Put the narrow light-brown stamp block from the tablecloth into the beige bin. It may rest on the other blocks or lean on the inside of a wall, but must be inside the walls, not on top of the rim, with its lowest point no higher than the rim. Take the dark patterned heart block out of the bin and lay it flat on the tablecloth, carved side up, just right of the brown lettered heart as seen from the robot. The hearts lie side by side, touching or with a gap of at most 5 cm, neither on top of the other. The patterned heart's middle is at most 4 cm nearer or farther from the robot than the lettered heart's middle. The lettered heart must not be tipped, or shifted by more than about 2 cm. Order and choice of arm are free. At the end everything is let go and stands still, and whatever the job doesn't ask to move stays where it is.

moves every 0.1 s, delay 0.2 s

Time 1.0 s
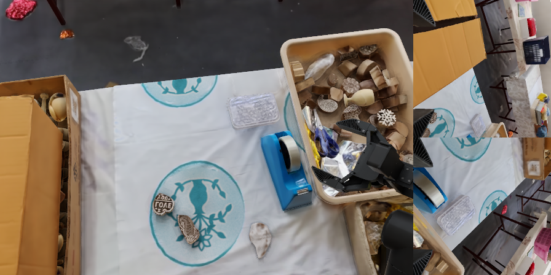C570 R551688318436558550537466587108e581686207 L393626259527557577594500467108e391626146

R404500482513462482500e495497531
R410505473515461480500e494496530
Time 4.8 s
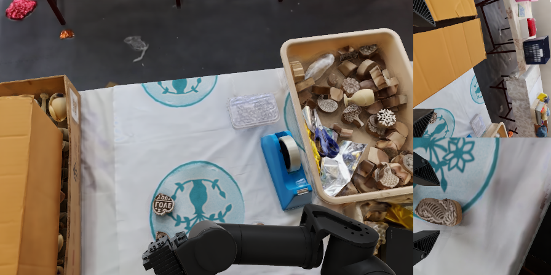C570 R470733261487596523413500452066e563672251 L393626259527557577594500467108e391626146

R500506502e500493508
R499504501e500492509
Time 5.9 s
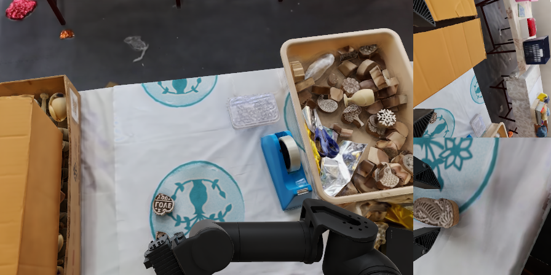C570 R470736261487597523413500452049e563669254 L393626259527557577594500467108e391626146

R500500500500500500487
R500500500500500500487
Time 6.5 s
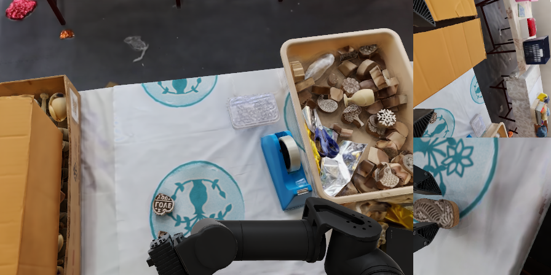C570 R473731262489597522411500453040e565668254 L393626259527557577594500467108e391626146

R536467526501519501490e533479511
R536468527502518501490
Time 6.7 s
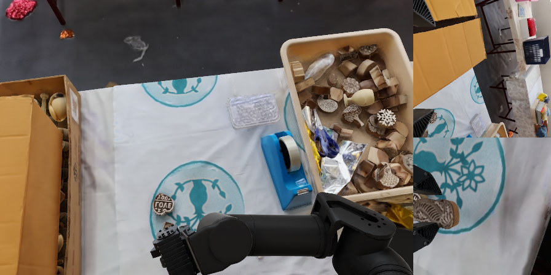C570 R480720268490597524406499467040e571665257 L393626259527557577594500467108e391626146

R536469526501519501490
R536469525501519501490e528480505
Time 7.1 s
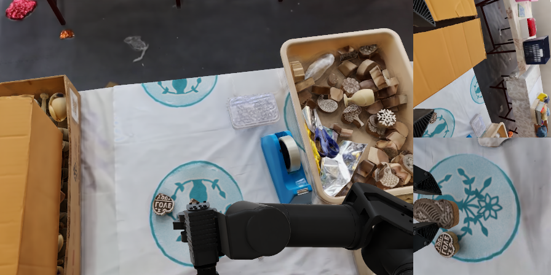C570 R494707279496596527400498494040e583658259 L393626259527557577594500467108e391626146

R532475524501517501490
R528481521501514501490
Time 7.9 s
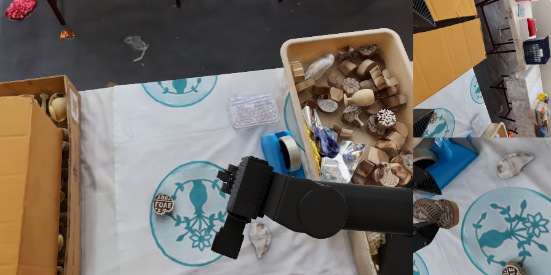C570 R517695297506596529406495534040e599644260 L393626259527557577594500467108e391626146

R529500519500513500490e515476499
R532497522501513499490
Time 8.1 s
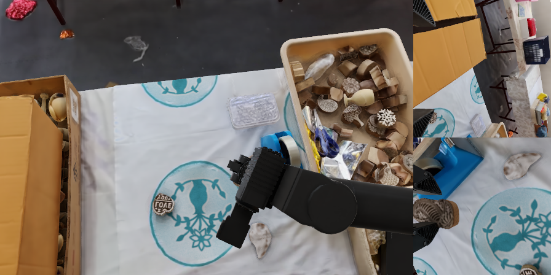C570 R522694301507596528410494543040e602642259 L393626259527557577594500467108e391626146

R530498521501513500490
R530499521501513501490
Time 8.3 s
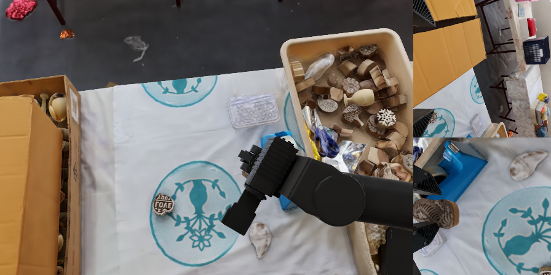C570 R530694306510596528415494553040e605638258 L393626259527557577594500467108e391626146

R529498521501513501490e509485497
R530499520500514501490e508483499
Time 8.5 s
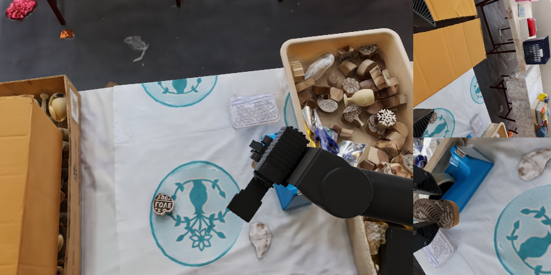C570 R534694310512595527419494559040e607636258 L393626259527557577594500467108e391626146

R531497521501513500490
R530498520501513500490
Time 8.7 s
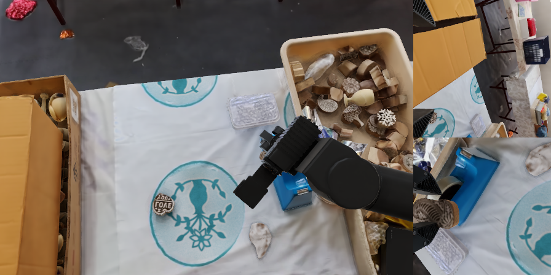C570 R540694314513596526425492566040e609634257 L393626259527557577594500467108e391626146

R530499520500514501490
R529498521500514501490
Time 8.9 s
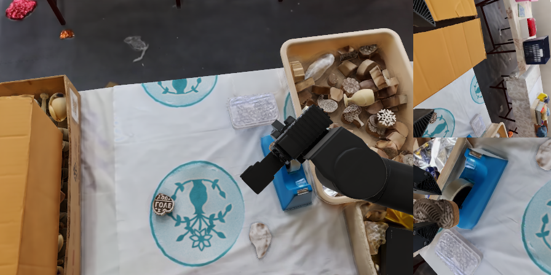C570 R546693319516595525432492573040e610632256 L393626259527557577594500467108e391626146

R530498521501513501490e502489501
R529499520501513501490e502488502
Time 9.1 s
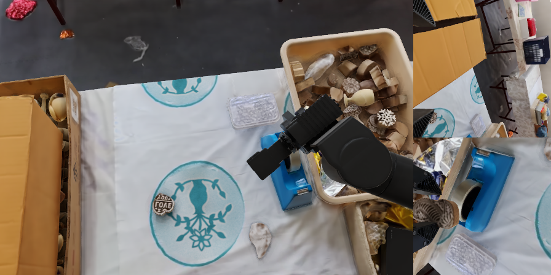C570 R552693323518596524439492579040e611631256 L393626259527557577594500467108e391626146

R532499521501513500490
R530504520500513500490
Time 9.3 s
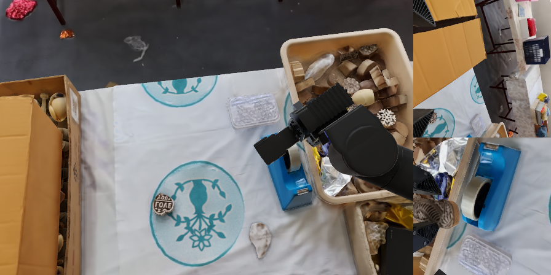C570 R559693328519596522449490586040e611629256 L393626259527557577594500467108e391626146

R529508520500513500490
R526509520501512501490
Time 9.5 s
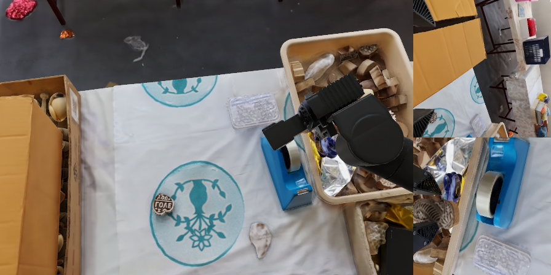C570 R564693332521596521455490589040e611628256 L393626259527557577594500467108e391626146

R516506512500507501490
R517510511499507501490e496496505
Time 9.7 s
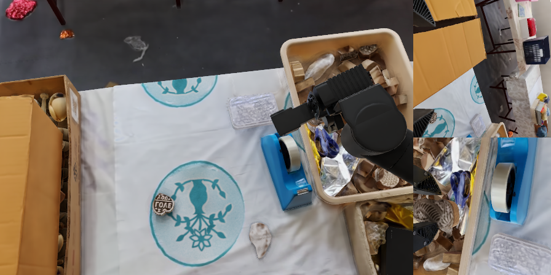C570 R570695336523595520464490593040e611629257 L393626259527557577594500467108e391626146

R520514516500509501490e494498507
R526513518501510500490
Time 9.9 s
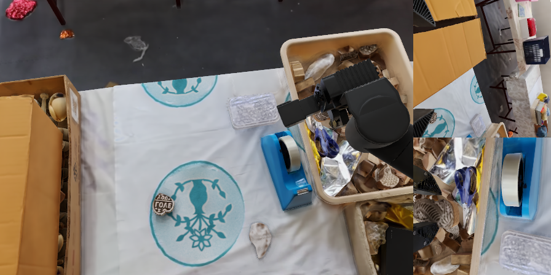C570 R574697339522596518470490595040e610628258 L393626259527557577594500467108e391626146

R517510512500507500490
R513510509499506500490
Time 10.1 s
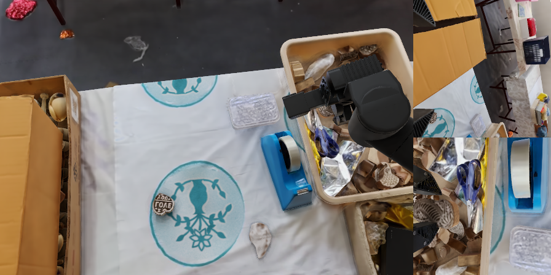C570 R580699344524596517477488597040e609628259 L393626259527557577594500467108e391626146

R511510509500505501490
R511510508500505501490
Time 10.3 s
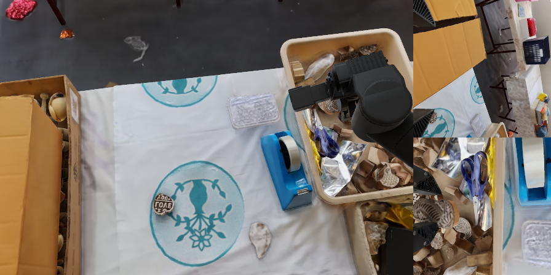C570 R583701346525596516482489598040e608629259 L393626259527557577594500467108e391626146

R509508506499504500490
R505506505500503500490
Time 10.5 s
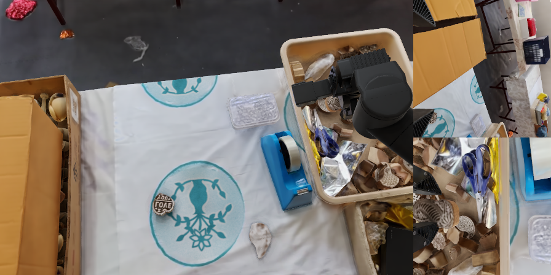C570 R585702347525596515485488598040e607629260 L393626259527557577594500467108e391626146

R504505505500502501490
R503505503499502501490
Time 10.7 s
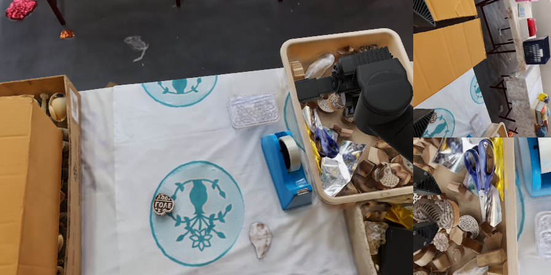C570 R587704349525596514487488599040e606630261 L393626259527557577594500467108e391626146

R502504503
R500504503500501500490
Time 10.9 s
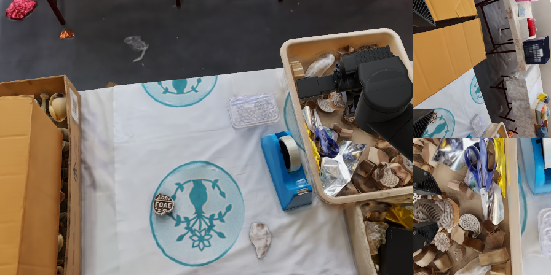C570 R589704350525596514489489599040e605630261 L393626259527557577594500467108e391626146

R501503502500502500490
R501504502
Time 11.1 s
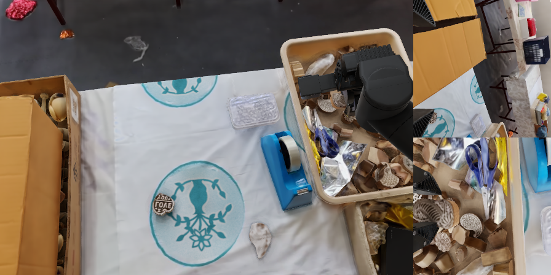C570 R589705350525596514490489599040e605630261 L393626259527557577594500467108e391626146

R502503502
R500503501
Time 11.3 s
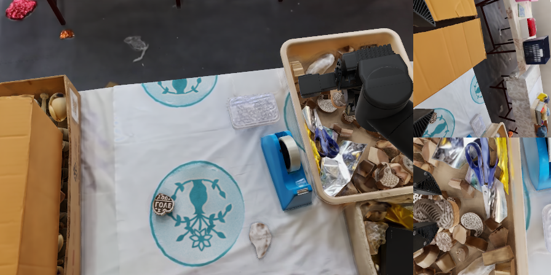C570 R590705351526596513491489599040e604630262 L393626259527557577594500467108e391626146

R498502500
R497502500
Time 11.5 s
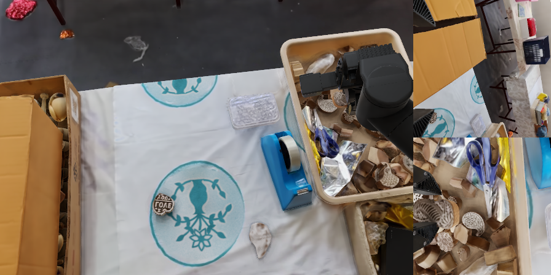C570 R591706351526596513492489599040e604631262 L393626259527557577594500467108e391626146

R496501500
R497501500
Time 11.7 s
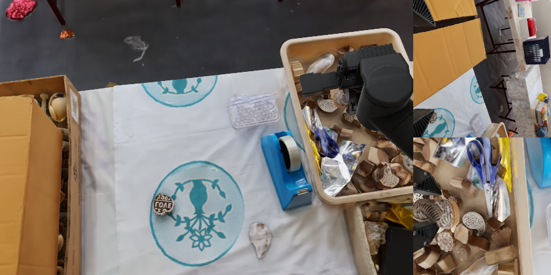C570 R591706352526596513492489599040e604631262 L393626259527557577594500467108e391626146

R497501500
R498501499
hold
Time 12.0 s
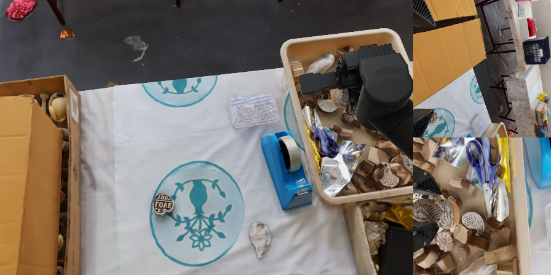C570 R590706352526596513491489599040e604631262 L393626259527557577594500467108e391626146

hold
hold
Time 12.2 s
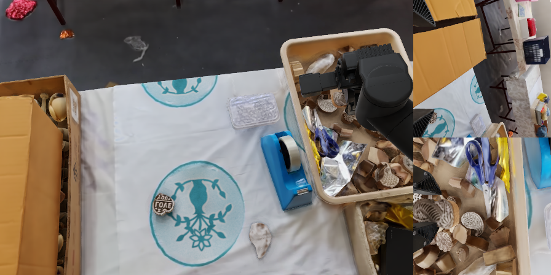C570 R590706351526596513491489599040e603631262 L393626259527557577594500467108e391626146

hold
R502515504500501500490
R504529507
R504535505
R504525503500500500490
